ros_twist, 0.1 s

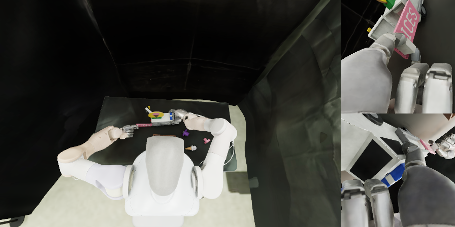R 499 -46 79, -5 58 -81, -100 -10 -1, 73, tips -57 -57 202, -56 -147 200, -22 -78 98, -3 -80 91, 16 -86 80. L 410 232 81, 31 -94 -15, -5 14 -99, 21, tips -42 81 194, -41 113 195, -25 78 97, -3 80 94, 15 86 83. Camera -11 -22 1219, 44 -1 -90, 1 -100 2

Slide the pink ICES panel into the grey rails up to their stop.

right_twist: {linear: {x: 0.000, y: 0.000, z: 0.000}, angular: {x: 0.00, y: 0.00, z: 0.00}}
right_gripper: {position: 0.054}
right_thumb: {thumb_x: 0.000, thumb_y: 0.000, thumb_z: 0.000}
right_index: {index_x: 0.000, index_y: 0.000, index_z: 0.000}
right_middle: {middle_x: 0.000, middle_y: 0.000, middle_z: 0.000}
right_ring: {ring_x: 0.000, ring_y: 0.000, ring_z: 0.000}
right_little: {little_x: 0.000, little_y: 0.000, little_z: 0.000}
left_twist: {linear: {x: 0.026, y: 0.000, z: -0.002}, angular: {x: 0.00, y: 0.00, z: 0.00}}
left_gripper: {position: 0.002}
left_thumb: {thumb_x: 0.000, thumb_y: 0.000, thumb_z: 0.000}
left_index: {index_x: 0.000, index_y: 0.000, index_z: 0.000}
left_middle: {middle_x: 0.000, middle_y: 0.000, middle_z: 0.000}
left_ring: {ring_x: 0.000, ring_y: 0.000, ring_z: 0.000}
left_little: {little_x: 0.000, little_y: 0.000, little_z: 0.000}
